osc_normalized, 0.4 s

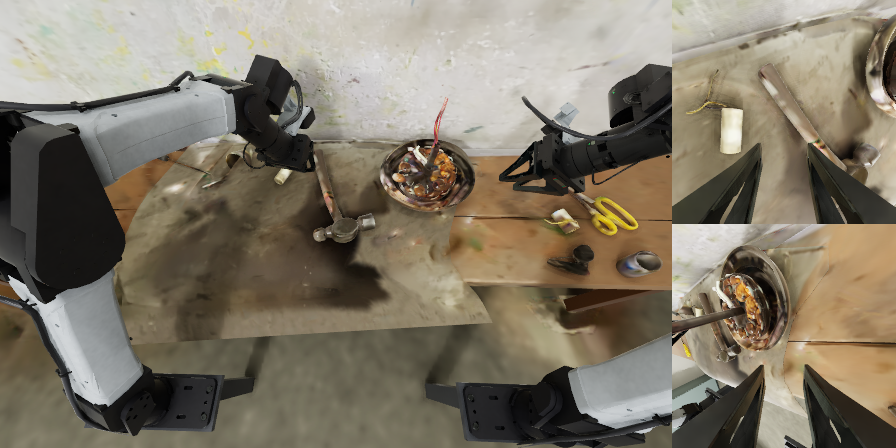R 384 -330 130, 24 48 -85, -13 -85 -52, 41. L 457 92 82, 30 -32 -90, -36 -91 21, 47. Camera 55 0 546, 48 2 -88, 3 -100 -1

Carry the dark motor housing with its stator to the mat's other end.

[0.125, 0.025, -0.203, 0.172, 0.079, -0.037, 0.18, 0.008, -0.322, 0.003, -0.258, 0.096, 0.078, 0.03]
